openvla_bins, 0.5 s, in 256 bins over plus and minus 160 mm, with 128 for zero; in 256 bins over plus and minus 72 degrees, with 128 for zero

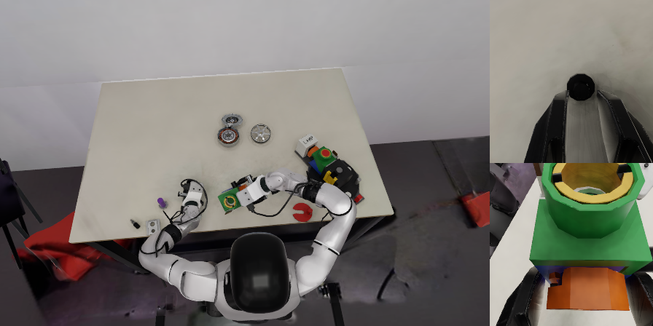R -10 104 976, -70 33 63, -45 -89 -3, 63. L -211 91 1124, -18 -57 80, 92 19 34, 22. Camera 1049, 0 -50 -87

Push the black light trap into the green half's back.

128 128 128 128 128 128 150 127 124 133 128 128 128 61
